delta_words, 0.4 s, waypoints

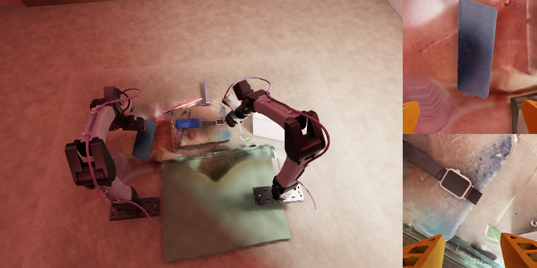R 139 870 529, -25 94 21, 74 4 67, 49. L -338 840 470, 3 98 20, 100 -2 -2, 93. Camera 948, -1 89 46, 100 2 0

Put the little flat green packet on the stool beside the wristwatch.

R right 24 down 17 cw 34 tipright 2 open 1 L right 10 down 84 away 24 tipnear 6 cw 3 tipleft 1
